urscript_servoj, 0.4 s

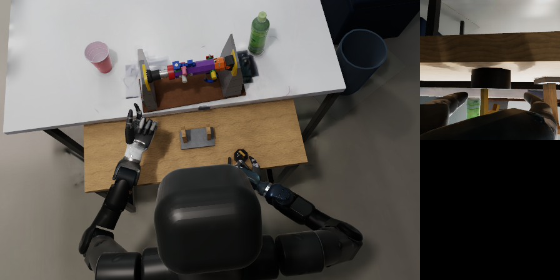R joints -5 -39 46 -10 -141 7 -7, 345 -150 -15, 86 -8 -50, 8 100 -2, 68, tips -20 85 159, -24 169 172, -25 101 110, -42 106 103, -57 111 98. L joints -16 27 -22 -14 -102 -5 9, 471 190 244, 51 -3 86, 82 -30 -49, 25, tips 7 95 164, 4 135 179, 26 102 112, 42 102 104, 58 110 101. Camera 7 -12 1219, 32 -2 -95, -11 -99 -1
servoj([-0.0861, -0.6807, 0.8014, -0.1769, -2.4595, 0.1198, -0.1237]) # right
rq_move(25) # right
set_thumb([-0.020, 0.085, 0.159]) # right
set_index([-0.024, 0.169, 0.172]) # right
set_middle([-0.025, 0.101, 0.110]) # right
set_ring([-0.042, 0.106, 0.103]) # right
set_little([-0.057, 0.111, 0.098]) # right
servoj([-0.2846, 0.4639, -0.3792, -0.2496, -1.7873, -0.0912, 0.1643]) # left
rq_move(169) # left
set_thumb([0.007, 0.095, 0.164]) # left
set_index([0.004, 0.135, 0.179]) # left
set_middle([0.026, 0.102, 0.112]) # left
set_ring([0.042, 0.102, 0.104]) # left
set_little([0.058, 0.110, 0.101]) # left

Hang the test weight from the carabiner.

servoj([-0.0861, -0.6785, 0.8052, -0.1790, -2.4637, 0.1192, -0.1124]) # right
rq_move(6) # right
set_thumb([-0.020, 0.086, 0.159]) # right
servoj([-0.2837, 0.4639, -0.3792, -0.2496, -1.7841, -0.0912, 0.1643]) # left
rq_move(148) # left
